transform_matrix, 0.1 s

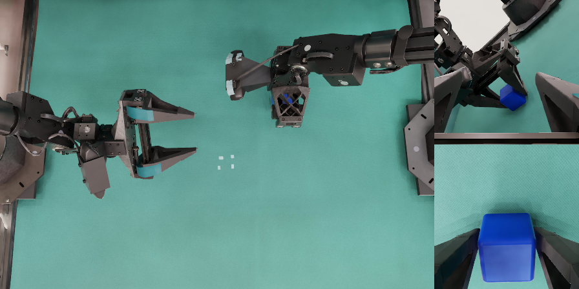R 105 -120 22, 0 1 -100, 100 -1 0, 39. L 1 66 158, 0 -100 0, -71 0 -71, 62. Camera -155 5 778, 22 1 -98, -1 -100 -2
right matrix: 0.009 1.000 -0.003 0.105 1.000 -0.009 0.010 -0.120 0.010 -0.003 -1.000 0.022; gripper: 0.039
left matrix: -0.707 -0.707 0.002 0.001 -0.004 0.002 -1.000 0.066 0.707 -0.707 -0.004 0.158; gripper: 0.062

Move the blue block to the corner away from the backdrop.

right matrix: 0.009 1.000 -0.002 0.105 1.000 -0.009 0.013 -0.119 0.013 -0.002 -1.000 0.028; gripper: 0.025
left matrix: -0.707 -0.707 0.002 0.001 -0.002 -0.001 -1.000 0.066 0.707 -0.707 -0.001 0.158; gripper: 0.063
